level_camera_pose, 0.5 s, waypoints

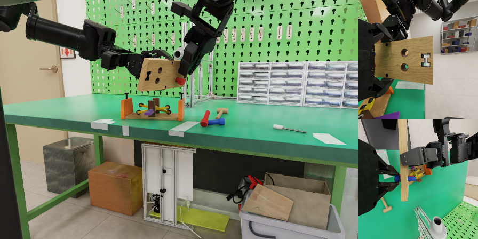R 24 -4 823, -37 80 46, 59 -18 79, 22. L -33 10 799, 89 33 -30, -29 94 19, 96. Camera 172, 0 19 98, 100 0 0
R506499456463580546559482579022 L492503450589533470471594519096

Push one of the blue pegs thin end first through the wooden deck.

R506499456463580547559482579038 L492503449589533470471594519054
